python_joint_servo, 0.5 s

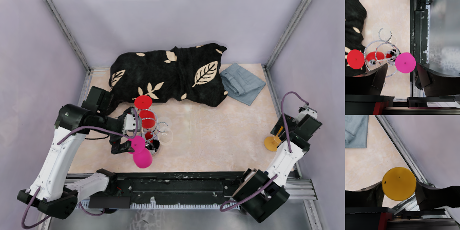R joints -46 55 39 -26 -9 -9, 209 -488 146, 62 -41 -67, -55 -83 0, 79. L joints -22 62 84 -88 41 60, 132 158 295, 3 -71 -70, -100 0 -4, 89. Camera -155 -8 959, 50 3 -87, 0 -100 -3
right.servo_j([-0.797, 0.960, 0.679, -0.459, -0.158, -0.153])
right.gripper.move(0.079)
left.servo_j([-0.380, 1.085, 1.458, -1.542, 0.721, 1.048])
left.gripper.move(0.089)

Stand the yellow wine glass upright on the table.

right.servo_j([-0.799, 0.959, 0.682, -0.473, -0.169, -0.153])
right.gripper.move(0.063)
left.servo_j([-0.385, 1.092, 1.446, -1.573, 0.726, 1.039])
